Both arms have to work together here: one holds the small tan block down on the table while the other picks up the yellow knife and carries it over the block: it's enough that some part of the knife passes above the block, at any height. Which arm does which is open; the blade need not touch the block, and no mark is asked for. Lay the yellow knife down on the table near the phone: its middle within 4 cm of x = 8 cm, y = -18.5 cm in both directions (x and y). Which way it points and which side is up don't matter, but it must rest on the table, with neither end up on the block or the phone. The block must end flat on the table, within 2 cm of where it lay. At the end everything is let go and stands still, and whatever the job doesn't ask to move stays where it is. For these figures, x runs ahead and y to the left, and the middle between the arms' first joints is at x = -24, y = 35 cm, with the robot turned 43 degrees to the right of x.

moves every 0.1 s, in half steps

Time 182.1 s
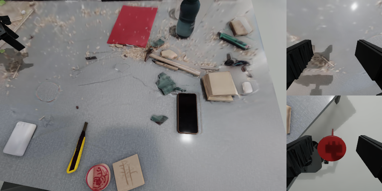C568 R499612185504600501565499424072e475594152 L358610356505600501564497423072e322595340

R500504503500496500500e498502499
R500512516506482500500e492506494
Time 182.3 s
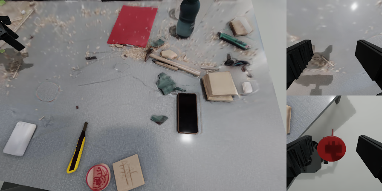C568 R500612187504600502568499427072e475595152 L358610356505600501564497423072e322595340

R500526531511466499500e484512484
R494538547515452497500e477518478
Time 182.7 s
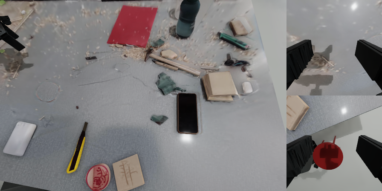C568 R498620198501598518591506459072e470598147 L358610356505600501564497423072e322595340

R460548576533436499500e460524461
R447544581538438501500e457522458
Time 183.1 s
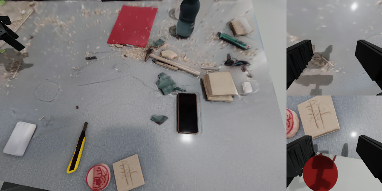C568 R488628217488588546599510506072e461603138 L358610356505600501564497423072e322595340

R442508566545462499500e457514458
R450500557544470500500e458510460
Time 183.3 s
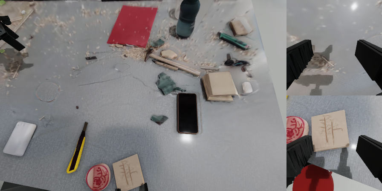C568 R482629224482579559597507521072e456604133 L358610356505600501564497423072e322595340

R463494544540482499500e461508465
R475490533531490497500e469506471
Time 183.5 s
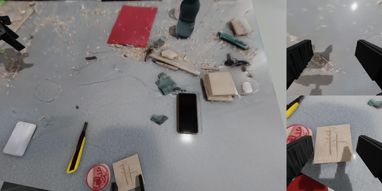C568 R479628229479570568596502528072e453605130 L358610356505600501564497423072e322595340

R484492523523494498500e478502479
R491494511513496500500e486502488
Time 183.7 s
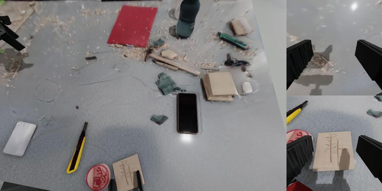C568 R478627231477565572595500530072e451605128 L358610356505600501564497423072e322595340

R495496503e495500496
R497498500
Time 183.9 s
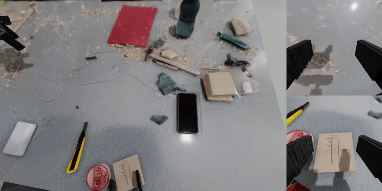C568 R477627231477564573595500530072e450605128 L358610356505600501564497423072e322595340

hold
R499496502
R499496502
hold
L503500500500502500500e500500500
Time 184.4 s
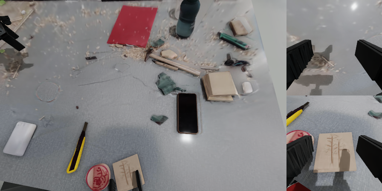C568 R477627231477564573595500530072e450605127 L358610356505600501564497423072e322595340

L511502493498508499500e503500500
L522506487496518499500e507498498
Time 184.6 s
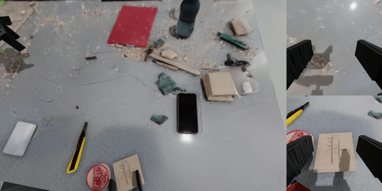C568 R477627231477564573595500530072e450605127 L360610355506600500560496420072e322594340

L532510480494528500500e513498497
L542512472493534499500e515496497
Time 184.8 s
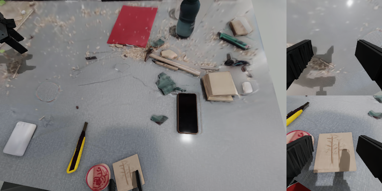C568 R477627231477564573595500530072e450605127 L364611352506600497551494414072e324594339

L549514463491540498500e517496496
L556516455490546497500e519494495
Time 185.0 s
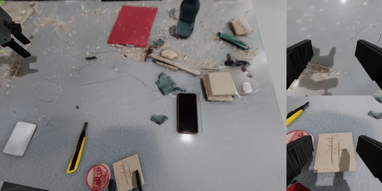C568 R477627231477564573595500530072e450605127 L369613348506600492536490407072e326594339

L561518446487552497500e522494495
L561518439485556496500e525492495
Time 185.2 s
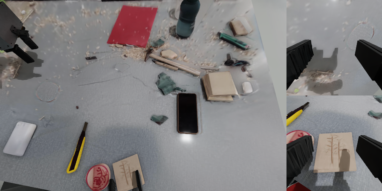C568 R477627231477564573595500530072e450605127 L376615342505599486515485402072e328593338

L562520429484560494500e526492493
L561520421481562492500e528492492
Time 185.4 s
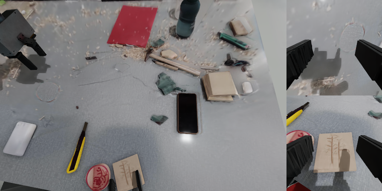C568 R477627231477564573595500530072e450605127 L383617334504597478492478403072e331592338

L559518417479560490500e529490490
L555518410478560489500e531488492
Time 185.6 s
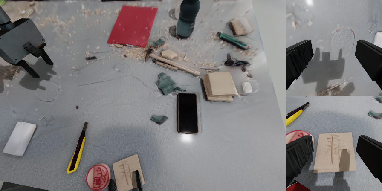C568 R477627231477564573595500530072e450605127 L389619324501595469468471410072e334591337

L553518403476562488500e532488490
L547516404476558485500e533488489
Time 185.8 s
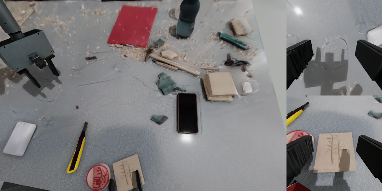C568 R477627231477564573595500530072e450605127 L395621313498592460446466423072e338589336

L544514401473556485500e532486487
L540510403472552484500e533484489
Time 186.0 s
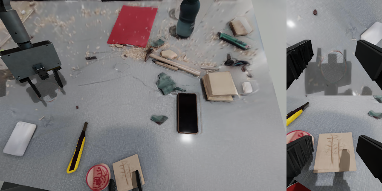C568 R477627231477564573595500530072e450605127 L400623302494587451429462440072e341588334

L537508403471548481500e532484487
L533508408471544481500e532484487
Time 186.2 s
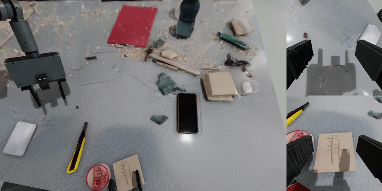C568 R477627231477564573595500530072e450605127 L404623292491582443417462458072e344586333

L531506414474538481500e532482487
L530504418474534481500e530482486
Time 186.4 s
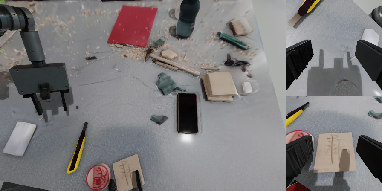C568 R477627231477564573595500530072e450605127 L407624283489576436410466474072e348585331

L532502425474530481500e530482486
L531502432477524481500e527482486
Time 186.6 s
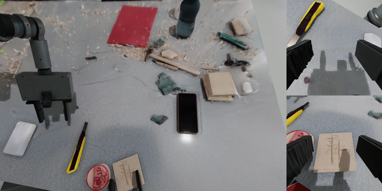C568 R477627231477564573595500530072e450605127 L410624275487571430405471488072e351583330

L530502439478520479500e524484487
L532504449481516479500e523484488
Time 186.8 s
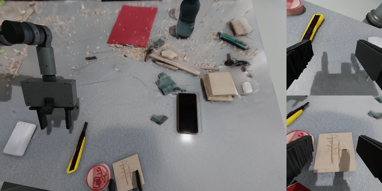C568 R477627231477564573595500530072e450605127 L414624268488566426402478497072e353581329

L532504456485514480500e523484488
L529504462487510481500e520484488
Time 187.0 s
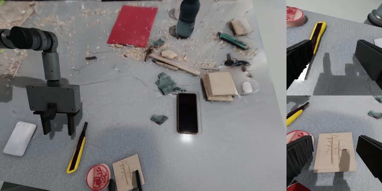C568 R477627231477564573595500530072e450605127 L417625264489562423401486503072e355579327

L529502469487508484500e516488490
L525504477490506487500e516488490
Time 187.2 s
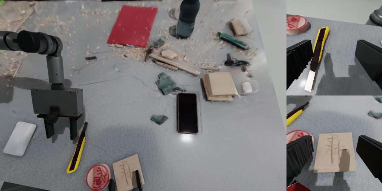C568 R477627231477564573595500530072e450605127 L420625261491559420400492506072e357578326

L524502481495504488500e512490492
L519504487496502489500e508492494
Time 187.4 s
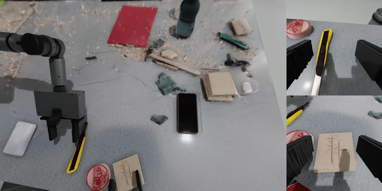C568 R477627231477564573595500530072e450605127 L423626259492558419400497507072e358577326

L513502490496500492500e505496497
L507502495e504496498
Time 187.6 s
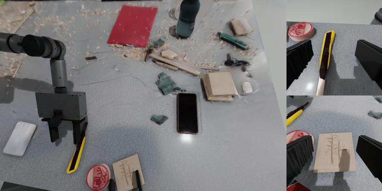C568 R477627231477564573595500530072e450605127 L424626258494558418400499507072e358577325

Le504496498
hold
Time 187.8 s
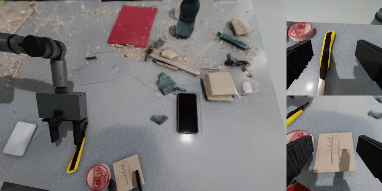C568 R477627231477564573595500530072e450605127 L424626258494558418400499507072e359577325

hold
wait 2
R500500500500500500460 L501508496
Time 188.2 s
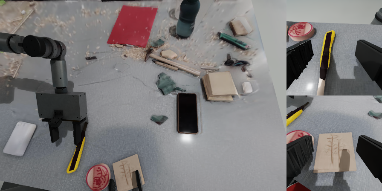C568 R477627231477564573595500530060e450605127 L424626257494558418400500507072e359577325

R499500502500500500460 L504516493
R500500500500500500460 L504520493
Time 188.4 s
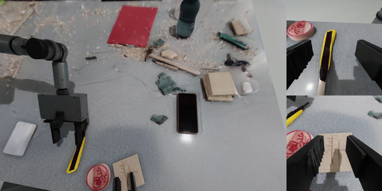C568 R477627231477564573595500530025e450605127 L424628257494557418400500507072e359577324

R500500500500500500464 L502522491
R500500500498500499487 L501512496
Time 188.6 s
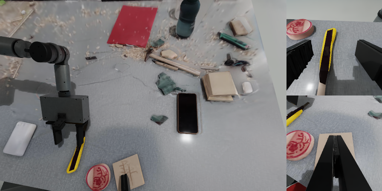C568 R477627231477564573595500530000e450605127 L425630256494557418400500507072e360577323

R501506498 L500510497
R503512497 L501516496
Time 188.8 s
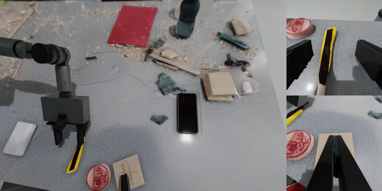C568 R477628231477564573595500530000e450605127 L425631256494557418400500507072e360577322

R501510498 L501512496
R501510498 L501510496
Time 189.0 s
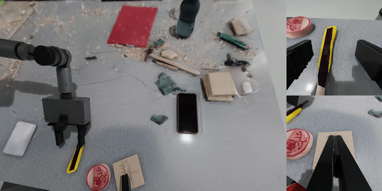C568 R478629231477564573595500530000e450606127 L425632255494557418400500507072e360577321

R501512496 L501514496
R501510496 L501514496
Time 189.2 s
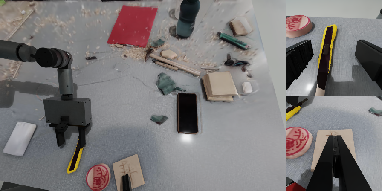C568 R478630230477565573595500530000e449606127 L425634255494557418400500507072e360577320

R501506498 L501508498
R501506498 L500506500
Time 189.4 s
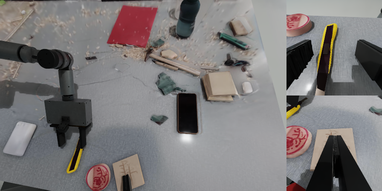C568 R478631230477565573595500530000e449606127 L425635255494557418400500507072e361577320

R501508498 L500508500
R501508498 L500510500
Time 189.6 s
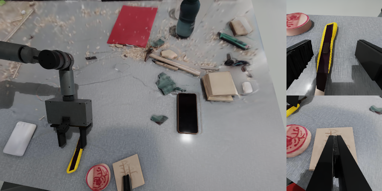C568 R478631230477565573595500530000e449606126 L425636255494557418400500507072e361577319

R500508497 L500510500
R500506497 L500506500
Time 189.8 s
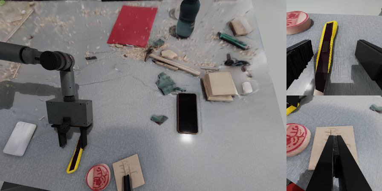C568 R478632230477565573595500530000e449606126 L425637255494557418400499507072e361577319

R501504498 L501504498
R501506498 L501504498
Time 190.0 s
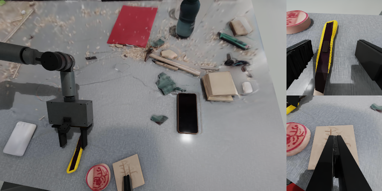C568 R478633230477565573595500530000e449606126 L425637254494557418400499507072e361577318

R500506497 L503504500
R500506497 L502506501
